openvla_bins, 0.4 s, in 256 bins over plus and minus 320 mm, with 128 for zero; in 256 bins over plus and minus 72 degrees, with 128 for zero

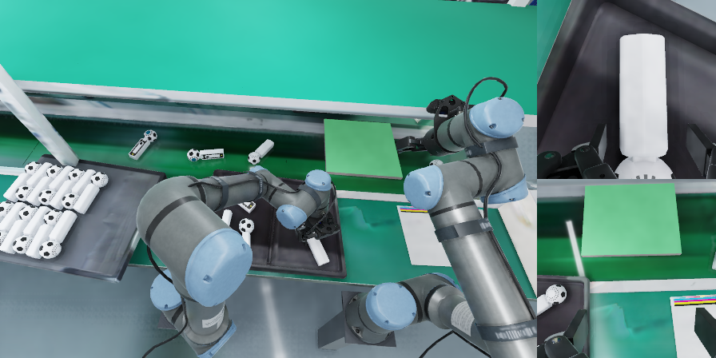R 426 -81 821, 1 10 99, 100 8 -2, 87. L 168 225 1045, 7 73 68, -93 29 -22, 69. Camera 1039, 2 -57 -82

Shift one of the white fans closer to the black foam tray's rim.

128 128 128 128 128 128 254 128 129 129 128 128 128 200
